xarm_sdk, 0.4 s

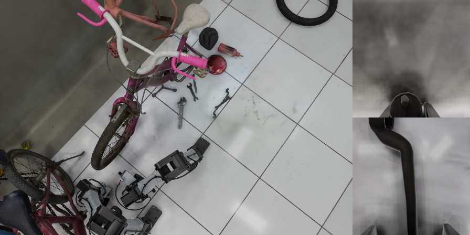R 201 93 18, 49 -1 -87, 0 -100 1, 45. L 251 314 15, -22 44 -87, -93 -35 6, 19. Camera 6 -77 1420, 15 -18 -97, -81 -59 -1
right.set_servo_cartesian([201.3, 92.6, 18.2, 179.4, -29.5, 0.3])
right.set_gripper_position(389)
left.set_servo_cartesian([251.3, 314.1, 15.0, 175.8, 29.5, -71.5])
left.set_gripper_position(167)

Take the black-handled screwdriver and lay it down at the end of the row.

right.set_servo_cartesian([200.4, 90.6, 28.1, 178.9, -29.6, 0.5])
right.set_gripper_position(460)
left.set_servo_cartesian([264.2, 280.3, 65.8, 178.1, 26.0, -68.2])
left.set_gripper_position(0)
